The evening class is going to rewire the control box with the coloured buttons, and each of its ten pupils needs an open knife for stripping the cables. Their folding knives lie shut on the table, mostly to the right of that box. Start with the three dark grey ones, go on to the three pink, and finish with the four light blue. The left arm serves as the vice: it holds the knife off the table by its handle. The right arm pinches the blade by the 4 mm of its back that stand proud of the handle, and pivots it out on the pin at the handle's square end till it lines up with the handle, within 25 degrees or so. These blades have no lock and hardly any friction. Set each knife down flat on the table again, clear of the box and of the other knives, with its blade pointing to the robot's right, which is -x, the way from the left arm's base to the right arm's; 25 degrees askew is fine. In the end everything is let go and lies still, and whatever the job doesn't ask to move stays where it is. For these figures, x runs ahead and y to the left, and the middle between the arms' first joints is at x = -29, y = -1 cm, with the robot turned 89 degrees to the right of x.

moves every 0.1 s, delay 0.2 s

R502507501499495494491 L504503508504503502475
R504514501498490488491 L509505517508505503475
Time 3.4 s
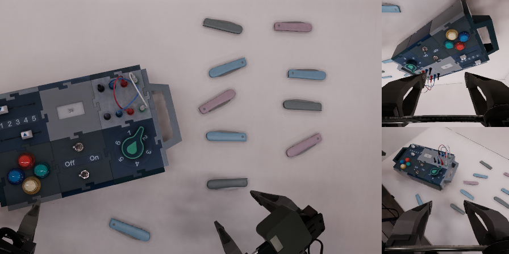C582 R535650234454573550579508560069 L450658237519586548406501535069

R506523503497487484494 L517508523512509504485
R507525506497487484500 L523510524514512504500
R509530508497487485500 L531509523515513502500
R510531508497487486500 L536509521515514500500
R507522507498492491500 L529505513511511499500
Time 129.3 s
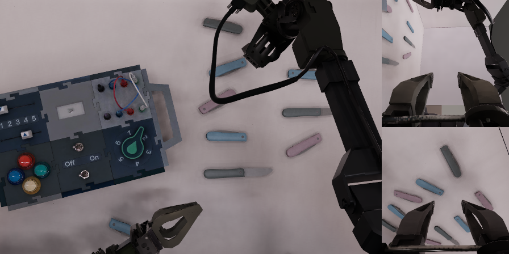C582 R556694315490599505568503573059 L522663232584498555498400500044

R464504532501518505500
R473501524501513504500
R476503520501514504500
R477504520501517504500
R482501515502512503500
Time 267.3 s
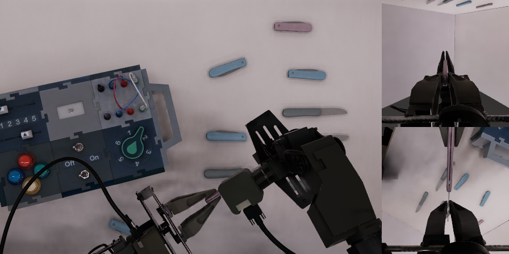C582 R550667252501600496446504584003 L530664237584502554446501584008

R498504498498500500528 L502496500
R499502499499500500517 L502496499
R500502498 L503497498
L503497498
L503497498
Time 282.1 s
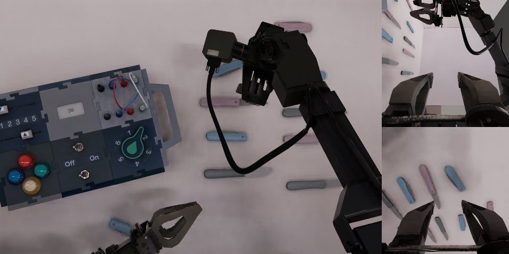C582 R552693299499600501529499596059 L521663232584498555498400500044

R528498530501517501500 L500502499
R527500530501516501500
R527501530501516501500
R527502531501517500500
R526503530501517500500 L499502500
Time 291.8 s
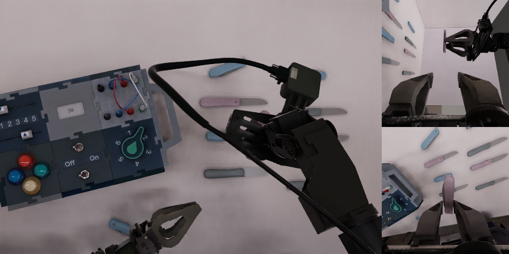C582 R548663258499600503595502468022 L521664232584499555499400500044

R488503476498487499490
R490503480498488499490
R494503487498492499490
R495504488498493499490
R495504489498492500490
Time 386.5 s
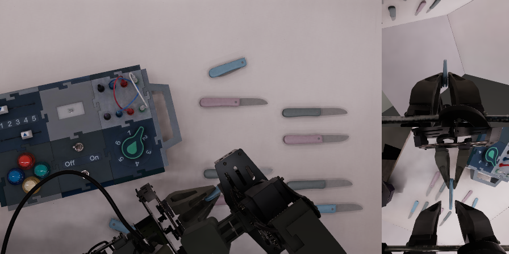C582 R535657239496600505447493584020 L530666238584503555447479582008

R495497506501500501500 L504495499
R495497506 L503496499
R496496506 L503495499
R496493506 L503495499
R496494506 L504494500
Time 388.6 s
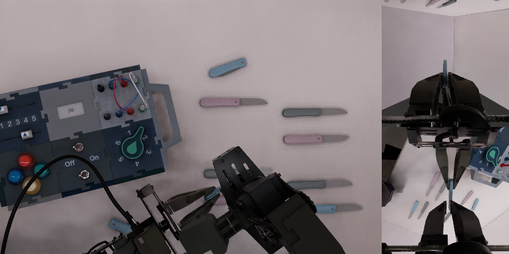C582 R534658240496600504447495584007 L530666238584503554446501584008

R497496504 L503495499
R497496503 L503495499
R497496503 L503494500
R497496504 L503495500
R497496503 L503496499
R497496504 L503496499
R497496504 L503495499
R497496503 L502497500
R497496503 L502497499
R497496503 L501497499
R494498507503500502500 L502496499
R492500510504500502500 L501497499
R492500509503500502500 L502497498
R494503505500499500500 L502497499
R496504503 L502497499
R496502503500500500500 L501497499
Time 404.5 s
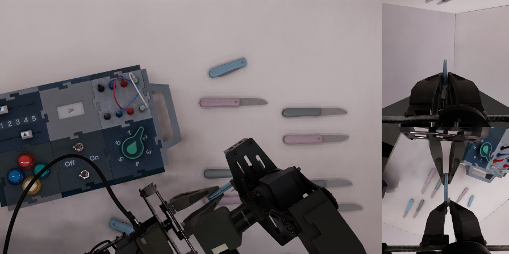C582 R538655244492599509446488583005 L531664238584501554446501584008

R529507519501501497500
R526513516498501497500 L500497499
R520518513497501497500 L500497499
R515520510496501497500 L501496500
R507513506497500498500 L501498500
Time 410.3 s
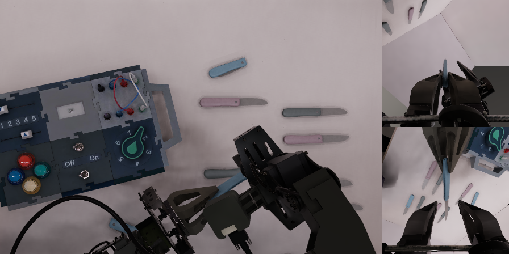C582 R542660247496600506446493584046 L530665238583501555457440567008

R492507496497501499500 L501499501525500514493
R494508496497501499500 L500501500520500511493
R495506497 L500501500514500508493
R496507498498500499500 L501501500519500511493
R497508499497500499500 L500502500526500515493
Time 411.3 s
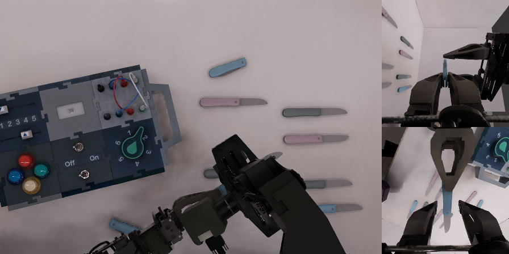C582 R536665243500600499446500584046 L530664238584499555498400501008

hold
hold
hold
hold
hold
hold
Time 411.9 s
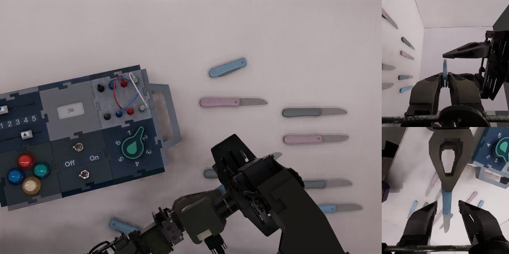C582 R536665243500600499446501584046 L531665238584499555499400501008

hold
R500500497500499500488
R500500495501499500488
R500500496501499500460
R501499496501499500465
R501499496500499500479
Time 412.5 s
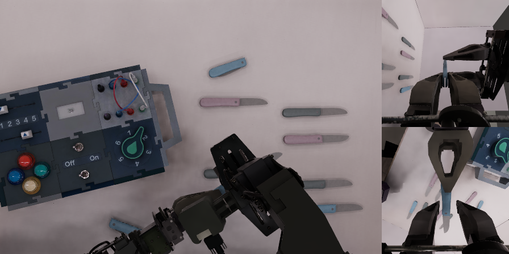C582 R536665243499600499446500584029 L530665238584500555499400501008

R501500496500499500482 L501499498
R501500497500500500482 L501499498
R501500497500500500482
R501499497 L501500499500500500523
R501500497 L501500498500500500523
R501500497 L501501498500500500517
R500500497 L500500499
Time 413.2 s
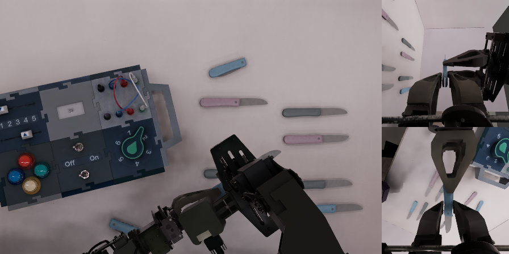C582 R536665243499600499446500584019 L530665238583500555499400501020

R501500497
R501500496
R501500497
R509500502 L500501500500500500515
R516501507 L500501500500500500515
R524503512 L486500493500500500509
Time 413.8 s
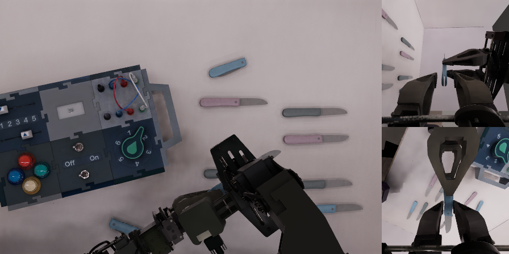C582 R536665243499600499446500584019 L531664238584499555499400500032

R527504516 L474499486
R527505518 L465500480
R528507522500504500490 L475501486
R531508525500507500490 L486502494
R531509527501508500490 L493503497
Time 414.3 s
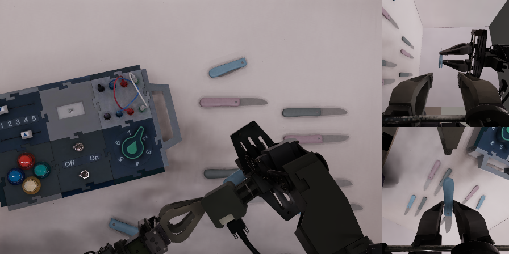C582 R545667249499600499446501584019 L524663234584498555497400500044

R532510528501509500490 L495504499
R531511528501509500490 L496505499
R531511527500509500490 L496505500
R531512527500508500490 L496505500
R530512528501508500490 L496504500
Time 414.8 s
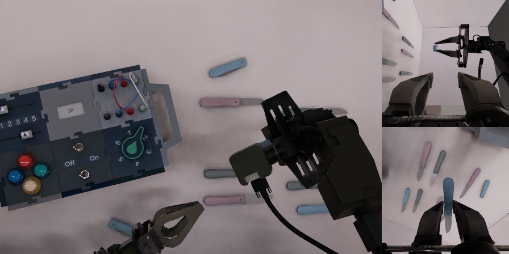C582 R557671261499600499457500590019 L522663232584497555497400499044

R530513526500508500490 L496505499
R529515526500509500490 L496505500
R529515527501509500490 L496505500
R528515526501509500490 L496505500
R528517526501509500490 L496505500
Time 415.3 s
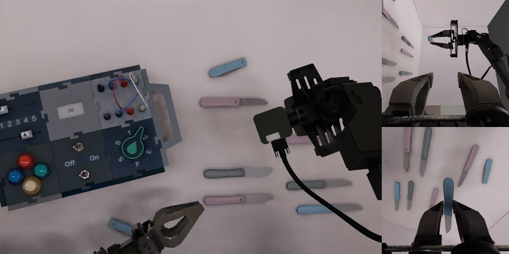C582 R569678274499600498468501595019 L522663232584497555497400499044

R528519526501509500490 L496505499
R527519525501509499490 L496504499
R526522523501509499490 L496505500
R525524522501510499490 L496505500
R523525521501509500490 L496505500
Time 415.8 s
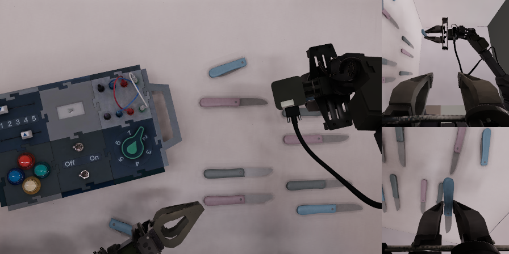C582 R579687286499600499480501598019 L522663232584497555497400499044

R520526517501510500490 L496505499
R516524514501510499490 L496505500
R512521511501509499490 L496505499
R508511507502505500490 L496505499
R506509505 L496505500
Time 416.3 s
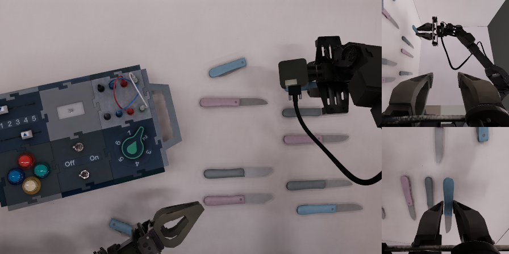C582 R587700294499600498494502600019 L522663232584497555497400499044

R505508504 L496505500
R504508503 L496505500
R505506503 L496505499
R504504502 L496505499
R504502502 L496504500
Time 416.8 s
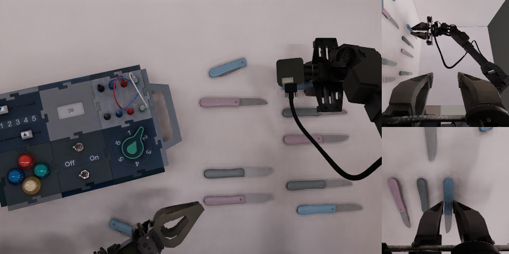C582 R588707295498600499497501600019 L522663232584497555497400499044

R504502503 L496505499
R504503502 L496505500
R503502502 L497504500
R504498502 L498502501
R504496502 L498503500
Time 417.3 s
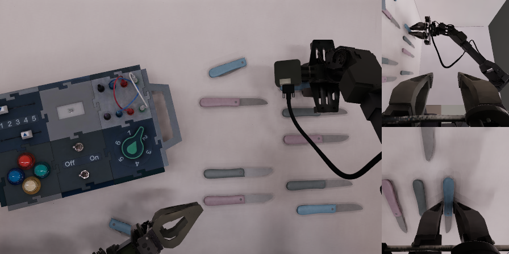C582 R588711295498600499497501600019 L522663232584498554498400500044

R504495502 L498503501
R504495501 L498503500
R503495501 L498502501
R504495501 L499503501
R503495501 L498502501
R503496500 L498503502
R504495501 L498503501
R504495501 L499503500
R503495501 L499502500
R503495501 L499503501
R503495501 L498502501
R504495501 L498502501
R503496501 L499503501
R504495501 L498502501
R504495501 L498503501
R503496501 L499502501
R503496500 L499503501
R503496501 L499503501
R503496501 L499502501
R503496500 L499502500
R503496501 L498503501
R503496501 L499503501
R503496501 L498502501
R503493500 L499502501
R503489501 L499503501
R503490500500501499518 L498503501
R503490501501501499518 L498503500
R501489503502500499515 L498502501
R502490503 L499503501
R501489504 L499502501
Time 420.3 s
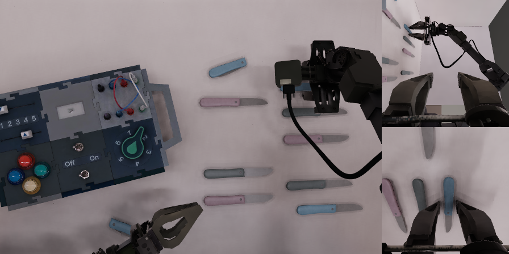C582 R589711295499600498497502600034 L522663232584498554498400500044

R501490503 L499502501
R501490503 L499502501
R501477504 L499502501
R501466502 L499502501
R495456505502497500500 L498502501
R489452507502493500500 L499502500
R477458512502492500524 L499502500
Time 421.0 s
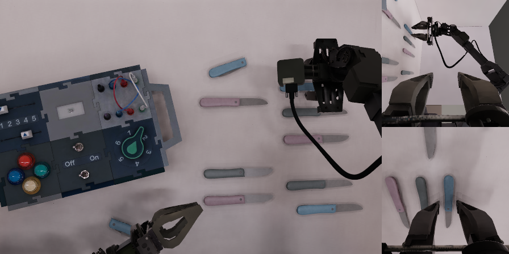C582 R589706295499600498497502600036 L522663232584498554498400500044

R465465515502491500524
R462473514502492500515 L499502500
R459479514502492500500 L499502500
R460482516503493500500 L499502500
R462486515503494500500
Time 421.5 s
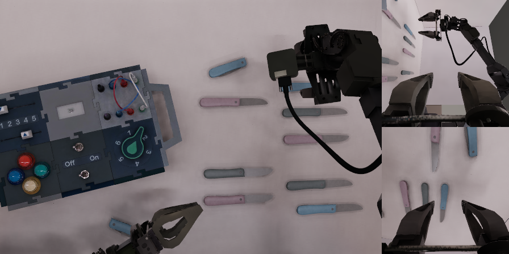C582 R579696298499600497486503599060 L522663232584498554498400500044

R460493514502494500500 L499502500
R459500513500493500500
R460503511500493500500
R460505512501493500500
R460508512501492500500
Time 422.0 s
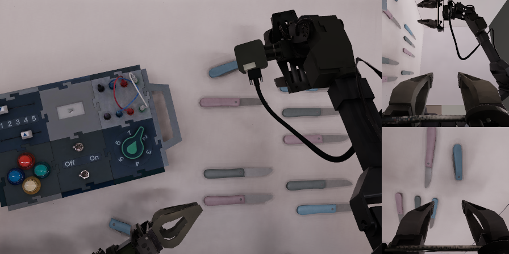C582 R563693303499600499476501597060 L522663232584498555498400500044

R472506508500494500500
R477507507500493500500
R480510506501492500500
R485516505501494500500
R488517504501496500500
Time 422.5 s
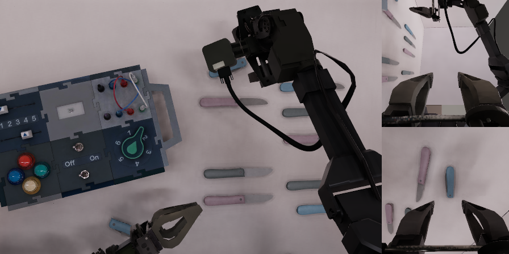C582 R550698305499600499467501594060 L522664232584499555498400500044

R493513504
R496511503
R496508503
R496506503
R496504502
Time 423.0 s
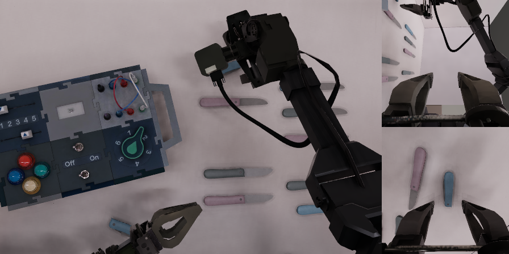C582 R548706306499600498464501593060 L521664232584499555498400500044

R496503502
R496504502
R497504502
R497503502
R496499503
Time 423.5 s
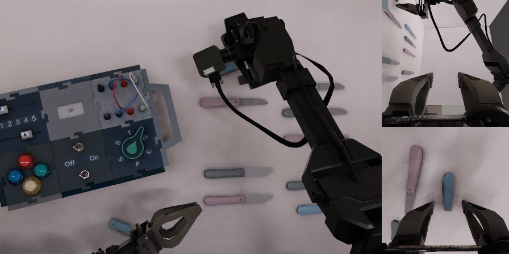C582 R548709306499600498464501593060 L521664232584499555498400500044

R496497502
R496495502
R497495502
R497496501
R497495502
R497495502
R497496501
R497495502
R497495502
R497496501
R497496502
R498496501
R498496501
R497496501
R496495502
R498496501
R497496501
R497495502
R497496501
R496495502
R496496501
R498496501
R497496501
R497496501
R496496501
R494498501
R494499500
R494500500
R494500499500499499460
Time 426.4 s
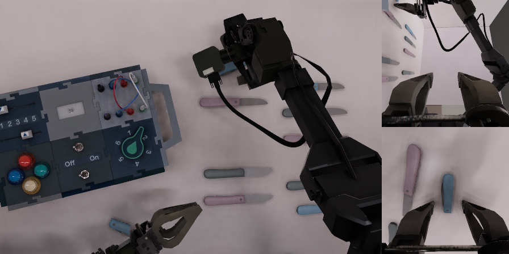C582 R547711307499600499464501593060 L521664232584499555498400500044

R494498499500499499460
R494498500500499500460
R494499501501500500471
R495499500500499500480
R496499500500500500480
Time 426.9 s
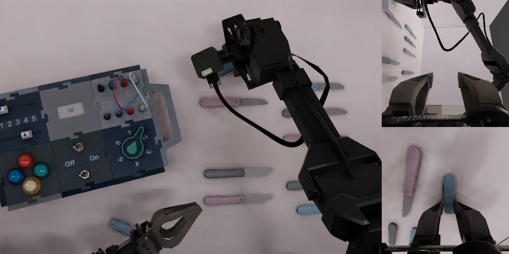C582 R547711307499600499463501593022 L521664232584499555498400500044

R495499499500499500480
R495487499
R495475498
R493458491
R492442488502497500490
R489435478503496501490
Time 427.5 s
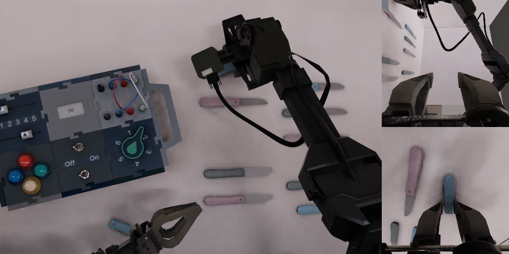C582 R547709306500600497463503593022 L521664232584499555498400500044

R488436468502495501490
R487439459502495500490
R487444453501495500490
R486451447501495500490
R486455443501496500490
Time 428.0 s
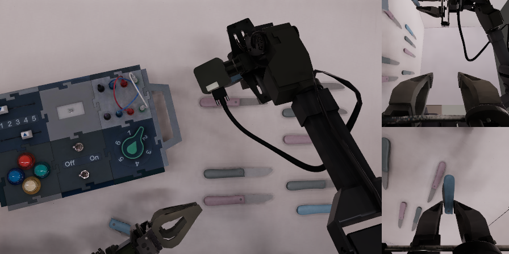C582 R545686294499600498459501591022 L521664232584499555498400500044

R488465448501497500490
R489473453500497500490
R491479457500497500490
R494485470
R493488469
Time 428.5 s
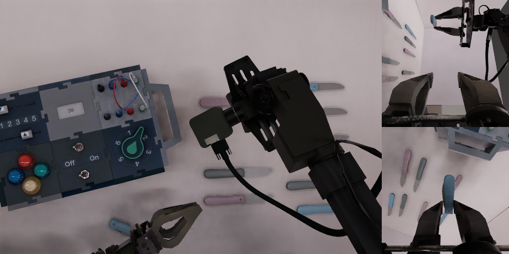C582 R541671273499600499454500589022 L521664232584499555498400500044

R493489463500498500490
R491487459500497500490
R493492471
R495495474499498500490
R496497473
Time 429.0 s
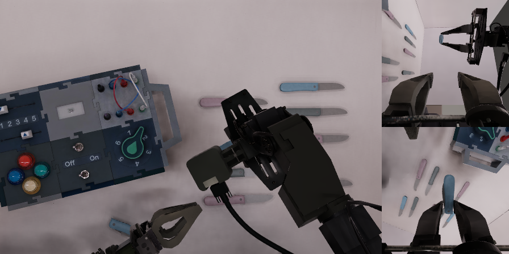C582 R539666259499600500451500587022 L521664232584499555498400500044

R495497472
R494497475499498500490
R497499483
R498500485
R498500486499499499490
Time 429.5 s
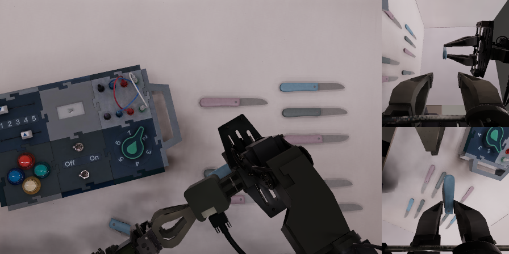C582 R538664250499600500449499586022 L521664232584499555498400500044

R497501486
R498501487499498499490
R498501487
R498501487
R499502489
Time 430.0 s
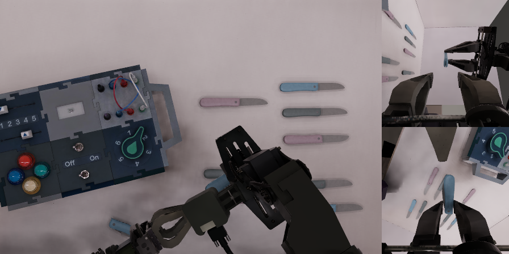C582 R537663246499600499448500585022 L521664232584499555498400500044

R499502492
R500503494
R500502495
R500502495
R500501495
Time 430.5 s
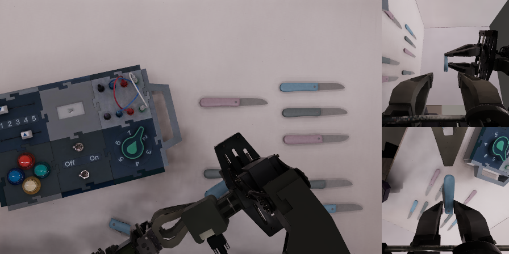C582 R537663243499600499448500585022 L521664232584499555498400500044

R500501496
R501502496
R500502496
R501502496
R500502496
R501502496
R500502496
R500502496
R500502496
R500502496
R500502496
R500502496
R500502496
R500502496
R500502496
R500502496
R500502496
R500502496
R500502496
R500502496
R501502495 L504498502
R502502494498499499490 L507498505
R502501495 L515497510
R501501495 L523495513
R501501497 L523495513
R500501497 L520497511
R500501497 L514498508500500499486
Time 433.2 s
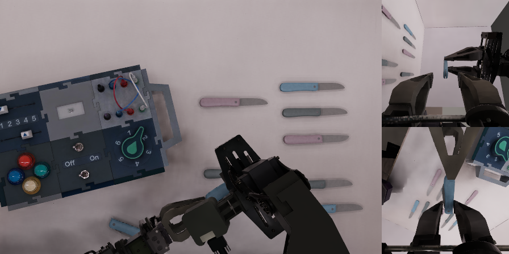C582 R537663242499600498447501585022 L526664235584500555499400501044

R500501497 L509499506500500500486
R500501497 L506499504500500500462
R500501497 L504498502500500499469
R500501498 L503498501501500499483
L502498502501500499493
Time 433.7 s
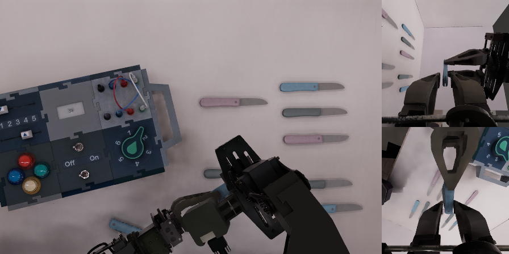C582 R537664242499600498447501585022 L530664237584500554500400501013

L503498501500500499493
L502498502500500499493
R499501498500500500520 L502498502
R500501499500500500520 L503497502
R499501499500500500516 L502497502
R500500501 L502498502
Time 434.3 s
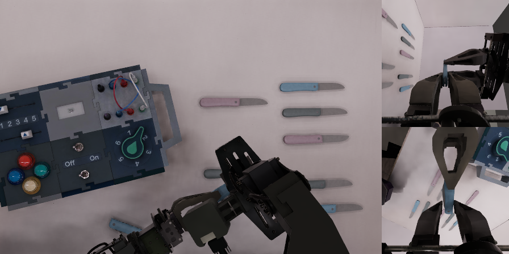C582 R537664242500600498447502585030 L530664237584500554499400501008

L502498502
L502498502
L502498502
R499493501502500501500 L502498502481499488493
R498486501504500502500 L502498502461499477493
R495480501505500503500 L502497502454499473493
R493479501505500503500 L502497501459500475493
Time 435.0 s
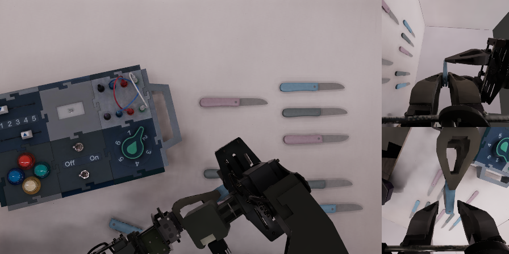C582 R537663241499600499447500585040 L530664237584500555490402515008

R492480503505501502500 L502497501467500480493
R494486504504501502500 L503497501481500488493
R495488505504500502500 L503498500478500486493
R494489504504501502500 L503497500472500483493
R493488504504501502500 L502497501470500481493
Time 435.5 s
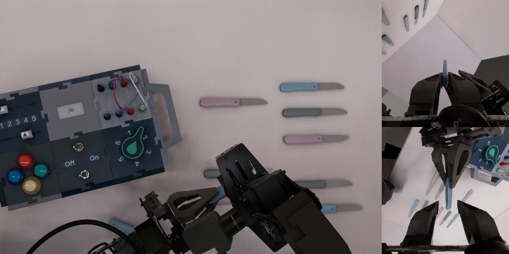C582 R535656241496600504446495584040 L530664237584502555461432562008

R494491504504501502500 L503497501481500487493
R496496505502501501469 L503497501472500483493
R498502504500501499469 L503498501459500476493
R499504504499500499481 L503497501470500482493
R498505504498501499500 L503495501489500492493
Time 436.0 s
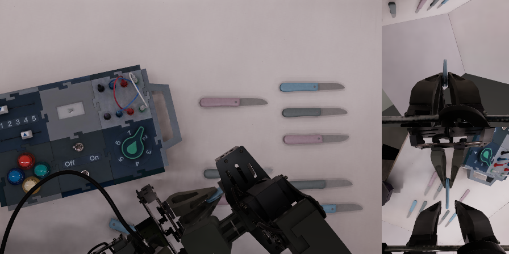C582 R534654240494600507447491584020 L530664237584503554447480583008

R499504503 L503496501
R499502504 L503496500
R498500504 L503495500
R498500504 L503496500
R498499504 L502495500
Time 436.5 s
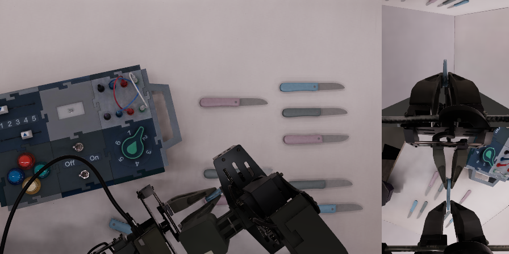C582 R534656240496600505447493584008 L530664237584503554446501584008

R499499505 L503496500
R499500504 L503495501
R498499504 L502496500
R498499504 L502496500
R498499504 L502496501
R498500504 L502496500
R499499505 L502496500
R499499505 L502496500
R498499504 L502496500
R498499504 L502496500
R499499505 L502496501
R498499505 L503495500
R498499504 L502496500
R498500504 L502496500
R499500504 L502496500
R499500504 L502496500
R498499504 L502497501
R499500504 L502496501
R499499505 L502496500
R499500504 L502497500
R496502504 L502497500
R494504506 L502496500
R495507506499500499500 L502497500
R496509504498500499500 L502496500
R497507504 L502496500
R497506504499501499500 L502497500
R498508504498501498500 L502496500
R499507503 L503496500
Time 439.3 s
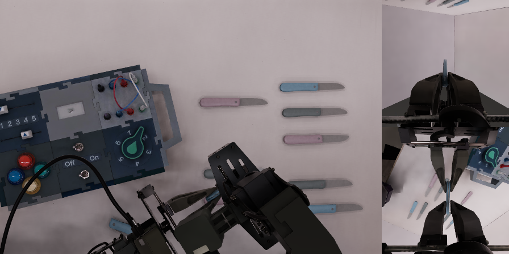C582 R533659241497600503446496584008 L530664237584503554446501584008

R499505504 L502497500
R499505504499500499500 L502497500
R499505503499500499493 L502497500
R499503503499500499493 L502496501
R499502503499501499495 L502496500
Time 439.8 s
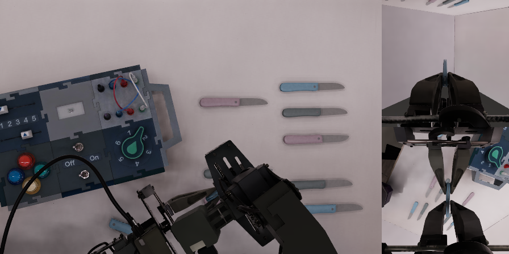C582 R533661241498600501446499584008 L530664237584503554446501584008

R499502503500501500495 L502496500
R499502503500500500495 L502495501
R499502503 L502495500
R499502502 L502496500
R499501503 L502496501
R499502502 L502495500
R500502503 L502496500
R500502503 L502496500
R499502503 L502496500
R500502503 L502495500
R500502502 L502496500
R499502502 L502496500
R499502502 L502495501
R499502503 L502497501
R499502503 L502496500
R500502503 L502496500
R499502502 L502497500
R500502503 L502496500
R499502503 L502496501
R499502502 L502496500
R500502503 L502496500
R499502503 L502496500
R499502503 L502495500
R499502502 L502496500
R499502502 L502497500
R500502502 L502496501
R499502502500501500521 L501496500
R499502502500501500521 L502496500
R499502502500501500515 L501497500
